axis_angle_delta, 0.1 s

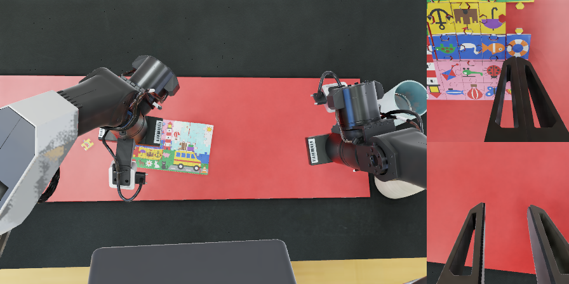R 293 -275 83, 25 3 -97, 15 -99 1, 30. L 323 68 31, 2 -2 -100, 14 99 -2, 1. Camera 150 -3 852, 19 -9 -98, -4 -100 8

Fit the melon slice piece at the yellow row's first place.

right position: 0.0 0.0 0.0; rotation: -0.59 -0.53 -0.61 0.1; gripper: 2.9
left position: 0.4 1.2 1.7; rotation: -0.16 -0.21 0.97 6.3; gripper: 0.1
